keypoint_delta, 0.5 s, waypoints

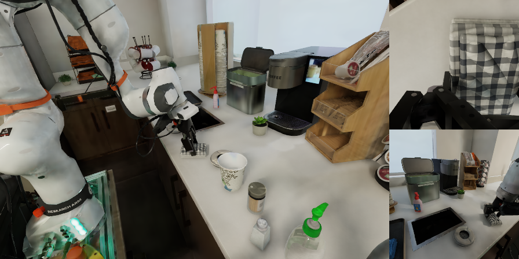R -41 462 649, 24 97 -4, 11 1 99, 68. Camera 484, -4 49 87, 100 9 0

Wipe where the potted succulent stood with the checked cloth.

R497473497499500482503499522
